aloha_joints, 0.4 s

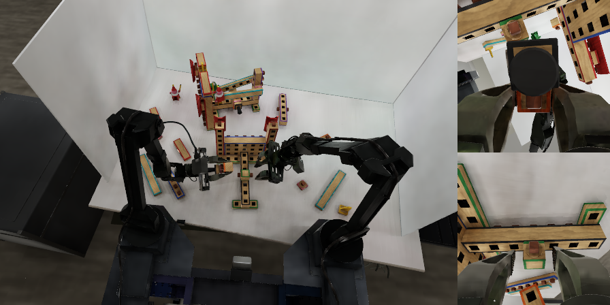R joints 25 9 44 53 36 68, 250 -51 91, -4 50 -86, -100 -5 2, 43. L joints -10 21 66 -115 75 -162, 236 59 138, 26 -93 -25, 92 16 36, 31. Camera -197 31 996, 50 3 -87, 7 -100 1
[-0.174, 0.372, 1.147, -2.008, 1.304, -2.826, 0.46, 0.433, 0.161, 0.766, 0.924, 0.631, 1.194, 0.63]

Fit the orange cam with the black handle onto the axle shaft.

[-0.161, 0.471, 1.162, -2.053, 1.295, -2.793, 0.00, 0.442, 0.153, 0.779, 0.931, 0.630, 1.184, 0.62]
